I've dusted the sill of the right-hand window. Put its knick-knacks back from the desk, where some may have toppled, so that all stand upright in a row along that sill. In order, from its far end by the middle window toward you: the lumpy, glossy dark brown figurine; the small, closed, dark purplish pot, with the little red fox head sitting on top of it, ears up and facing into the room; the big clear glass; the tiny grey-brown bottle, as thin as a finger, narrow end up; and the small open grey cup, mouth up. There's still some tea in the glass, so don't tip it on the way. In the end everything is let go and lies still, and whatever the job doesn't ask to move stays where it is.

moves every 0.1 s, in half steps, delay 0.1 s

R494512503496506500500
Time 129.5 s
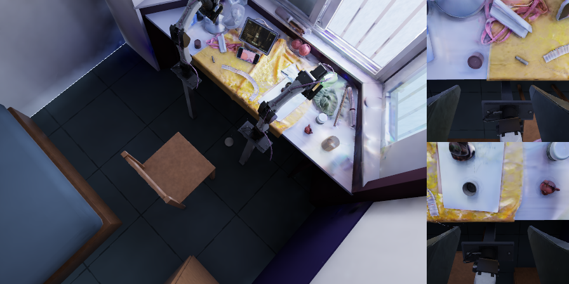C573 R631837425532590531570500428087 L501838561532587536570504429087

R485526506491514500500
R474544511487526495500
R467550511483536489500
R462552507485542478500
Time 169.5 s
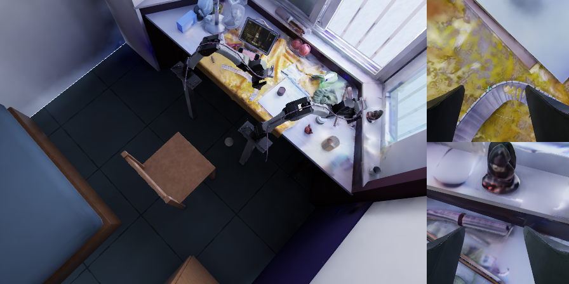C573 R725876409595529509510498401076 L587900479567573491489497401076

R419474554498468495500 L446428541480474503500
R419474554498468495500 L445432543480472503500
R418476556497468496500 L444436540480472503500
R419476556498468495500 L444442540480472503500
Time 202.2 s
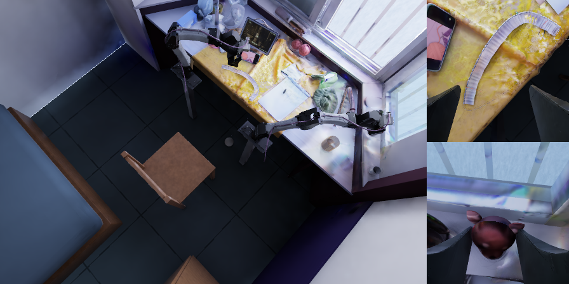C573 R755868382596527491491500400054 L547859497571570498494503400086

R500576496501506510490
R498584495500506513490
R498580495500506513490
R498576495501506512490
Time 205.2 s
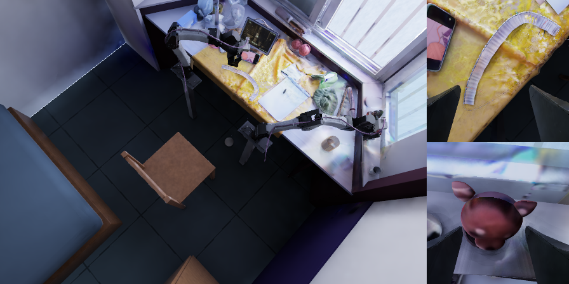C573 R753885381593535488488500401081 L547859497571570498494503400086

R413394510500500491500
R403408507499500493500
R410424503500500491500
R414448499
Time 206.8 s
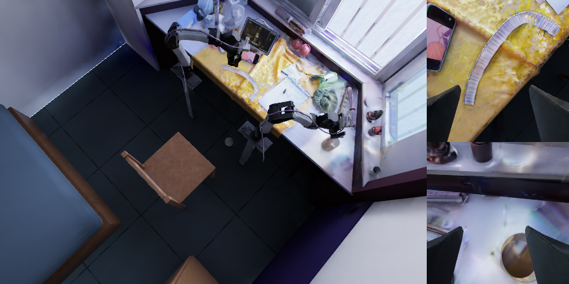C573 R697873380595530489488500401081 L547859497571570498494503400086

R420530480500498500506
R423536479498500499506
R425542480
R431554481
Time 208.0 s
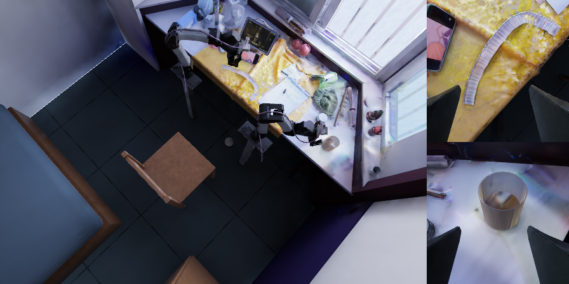C573 R673888374595527487486501401086 L547859497571570498494503400086

R484540491501500507500
R484536491501500507500
R485536490
R487536491
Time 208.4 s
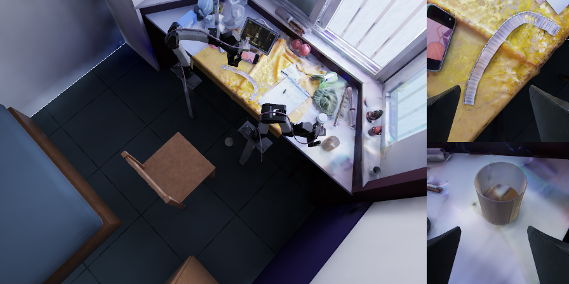C573 R672891374595527486486501401086 L547859497571570498494503400086

R486532492
R488526493
R489518494
R491518495
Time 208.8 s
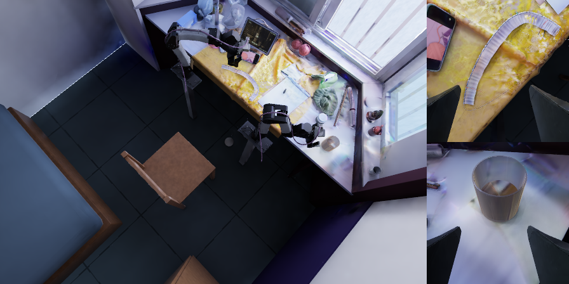C573 R671893373595528487486501401086 L547859497571570498494503400086

R491518495
R491518495
R493514496
R496508498
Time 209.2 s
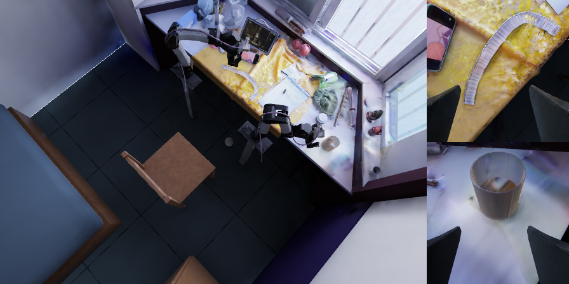C573 R670895373595529487486501401086 L547859497571570498494503400086

R498504499
hold
hold
hold
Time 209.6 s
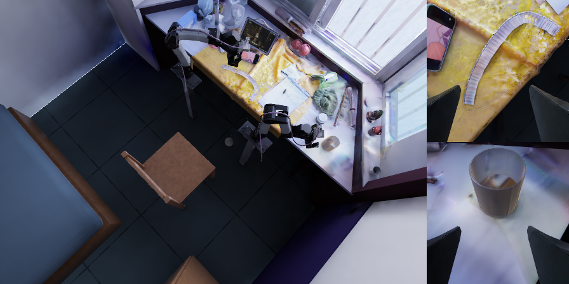C573 R670896373594530487486501401086 L547859497571570498494503400086

hold
R508506498
R515512497
R534526491
R554528488
R573524487
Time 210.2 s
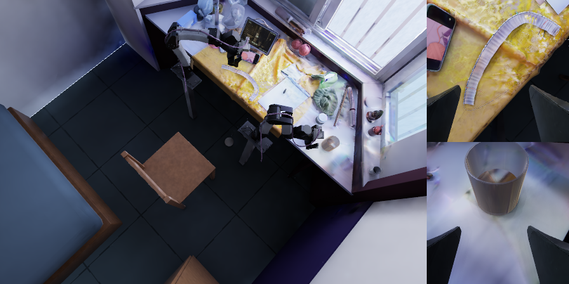C573 R672901372594532487486501401086 L547859497571570498494503400086

R583514486499500493500
R585504487498500492500
R582498487499500493500
R581488489499500493500
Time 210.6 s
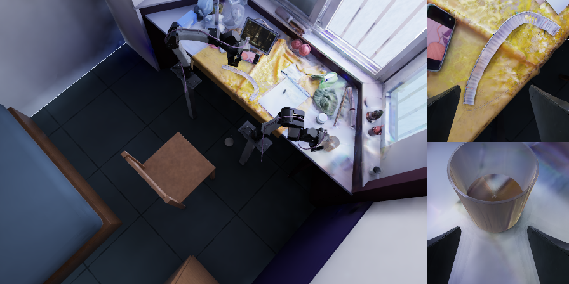C573 R682907370594533487486501401086 L547859497571570498494503400086

R578484490499500493500
R556486494
R533488497
R520490497
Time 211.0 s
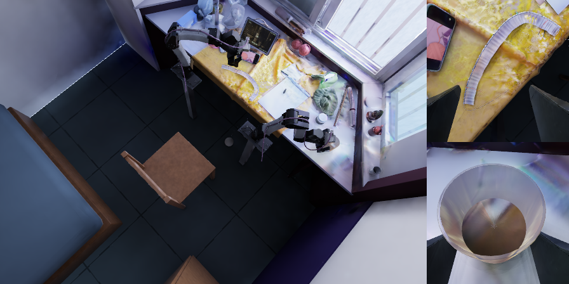C573 R691907369594531487486500401086 L547859497571570498494503400086

R519490499
R519490499
R514490499
R507494499
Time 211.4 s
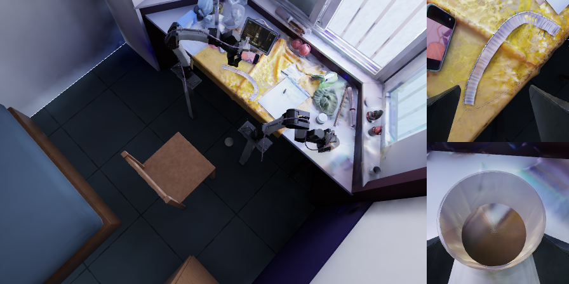C573 R693906369594530487486500401086 L547859497571570498494503400086

hold
R502500501500500500460
R502500501500500500460
R502500501500500500460
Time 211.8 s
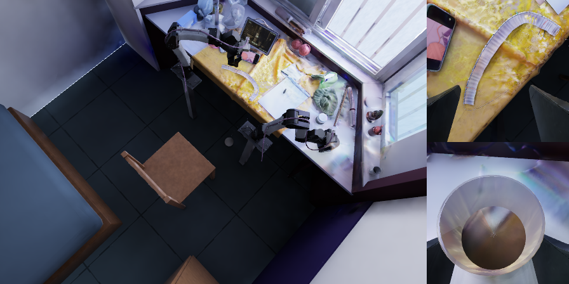C573 R693906368595530487486500401082 L547859497571570498494503400086

R502500501500500500460
R502498501500500500460
R499488502
R499478502
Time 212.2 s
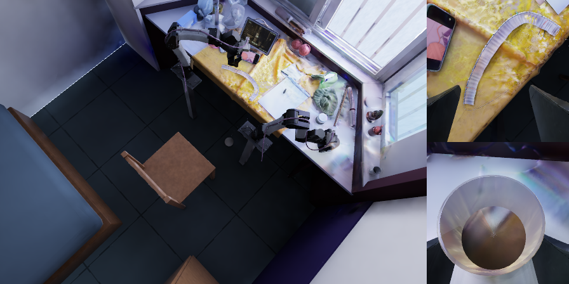C573 R693906368595530487486500401082 L547859497571570498494503400086

R499452502
R497424501
R502398501499500493490
R510374499497500485490
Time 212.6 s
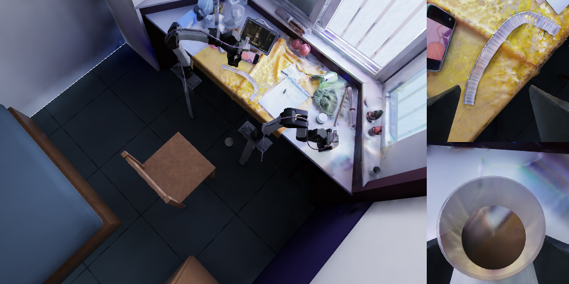C573 R691906369591538487486500401082 L547859497571570498494503400086

R522366498496500478490
R530362496496500470490
R530380496496500470490
R524402497495500475490
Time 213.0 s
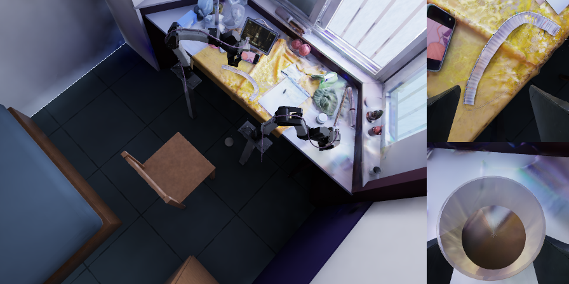C573 R690899369591540487486500401082 L547859497571570498494503400086

R520418497496500478490
R519418499496500478490
R522416498497500476490
R522416498497500476490
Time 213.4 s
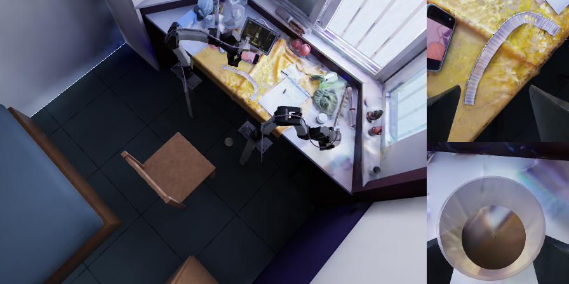C573 R690897369591540487486500401082 L547859497571570498494503400086

R520424497496500478490
R514442499498500483490
R507470499499500490490
R502496501
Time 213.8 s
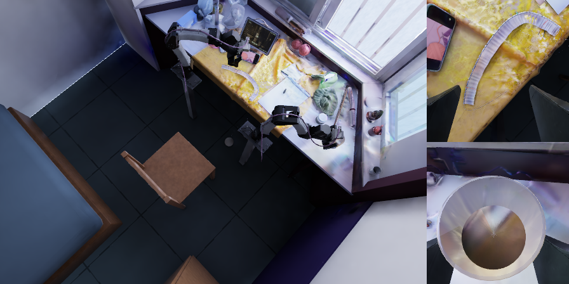C573 R693888368594531487486500401082 L547859497571570498494503400086

R499506502
R498508499
R498508499
R498508499
R497508501
R497508501
R497508501
R497508501
R497510501
R498510499
R497510501
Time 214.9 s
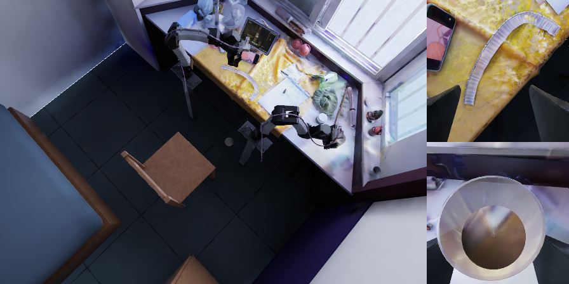C573 R694887368595529487486500401082 L547859497571570498494503400086

R497510501
R497510501
R497510501
R497510501
R505506498
R514500496
R537486490501502503490
R560466485
R584442479
R589432478498502492490
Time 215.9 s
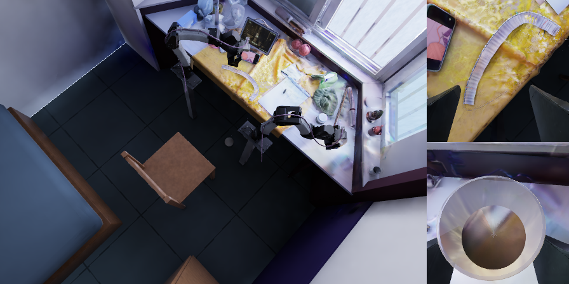C573 R698888368593533487486500401082 L547859497571570498494503400086

R587436474499504493490
R583444472500504496490
R584448470500504496490
R585446469498506495490
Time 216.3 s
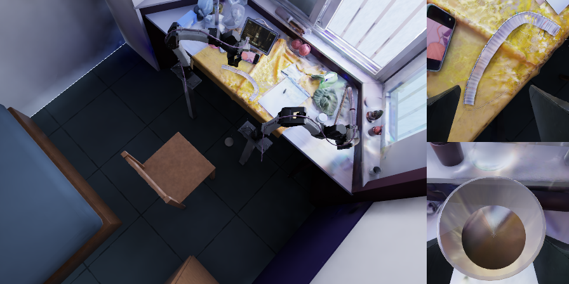C573 R712881365594532487486500401082 L547859497571570498494503400086

R587450470498504495490
R589456471498504495490
R590460469498506495490
R590472469498506495490
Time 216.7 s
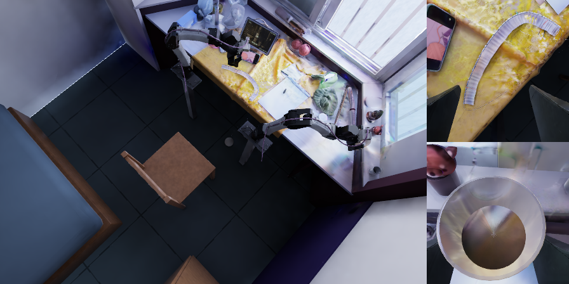C573 R726877363594533486485500401082 L547859497571570498494503400086

R588478468498506495490
R587482470498504495490
R556480476498504495490
R549478477498504495490
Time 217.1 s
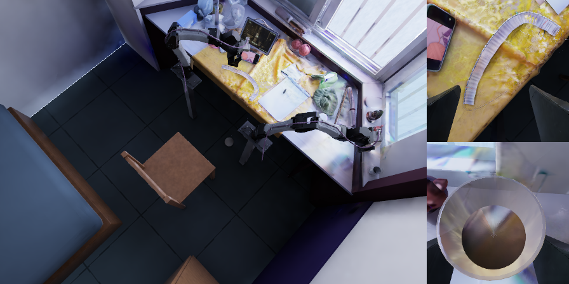C573 R740878360593533486485500401082 L547859497571570498494503400086

R549476477500504496490
R554474477499504493490
R534476480499504493490
R522486480498504495490
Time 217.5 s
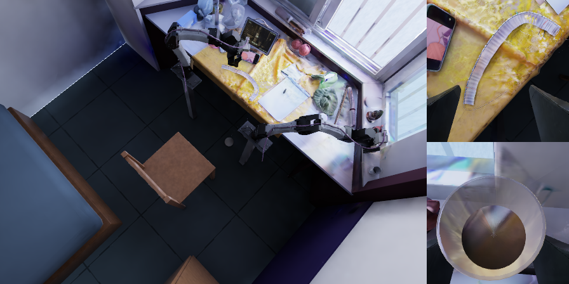C573 R748880359593533486485500401082 L547859497571570498494503400086

R517490482500504496490
R517490482498504495490
R512492482500504496490
R510494482500504496490
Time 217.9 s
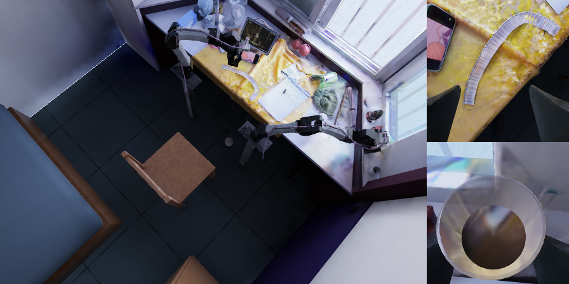C573 R750882359593532486485500401082 L547859497571570498494503400086

R507500483
R505506482
R504512484
R501514485
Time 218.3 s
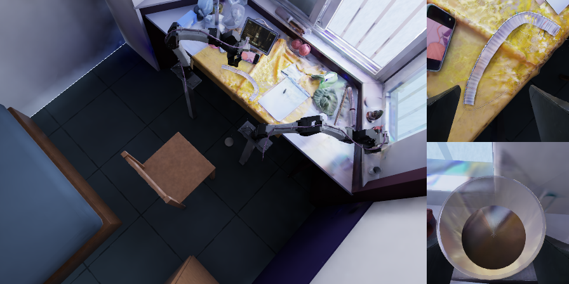C573 R751881359594530485485500401082 L547859497571570498494503400086

R499514486
R499514486
R499514486
R499514486
R499514486
R499514486
R498514487
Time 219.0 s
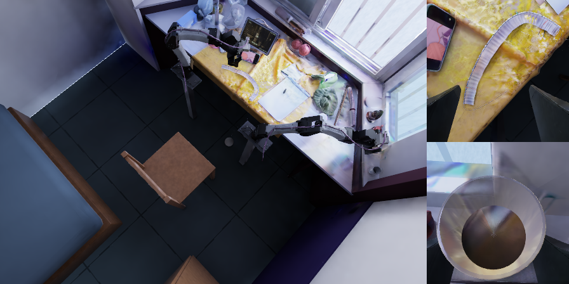C573 R751881358594529485484500401082 L547859497571570498494503400086

R499514490
R498514495
R499512497
R499512497
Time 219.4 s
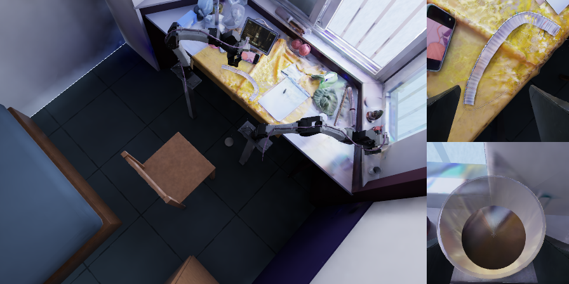C573 R751881357594529484483501401082 L547859497571570498494503400086

R499512497
R498512499
R498512499
R498512499
R498510499
R498510499
R498510499
R498510499
R498510499
R498510499
R498510499
R498510499
R498508499
R498508499
R500508500499500502514
R500508500499500502506
R500508500499500502505
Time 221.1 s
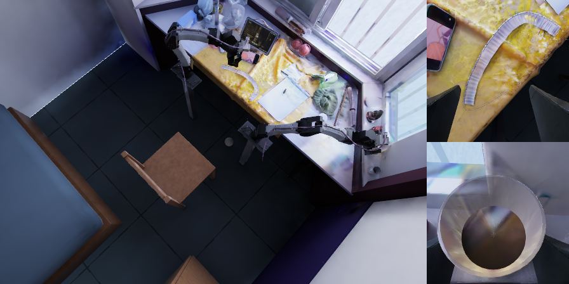C573 R751883357594530484483501402084 L547859497571570498494503400086

R500488504
R501470507
R501468507
R488462509
R475456512
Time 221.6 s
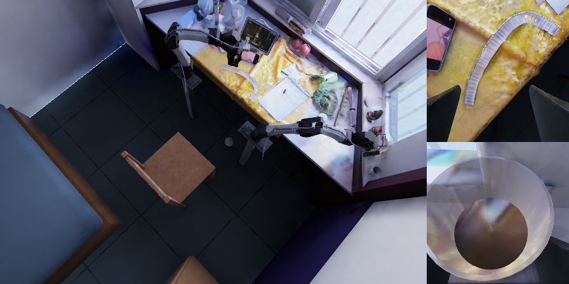C573 R751887356593532483482500402087 L547859497571570498494503400086

R451442515
R436424518499498493500
R429412518499498490500
R427410522499496490500
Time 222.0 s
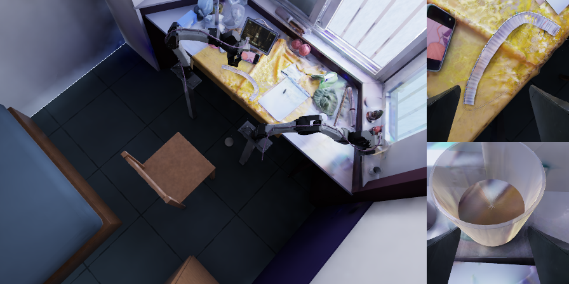C573 R742885357592534483482500402087 L547859497571570498494503400086

R424418527499496490500
R425432530499496493500
R428448545500492496500
R430460558500490496500
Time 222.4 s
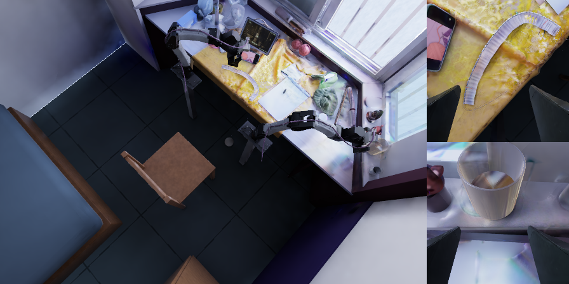C573 R730876359593533483482500402087 L547859497571570498494503400086

R434468564498488495500
R435474578500486496500
R436476584500484496500
R436478581500484496500
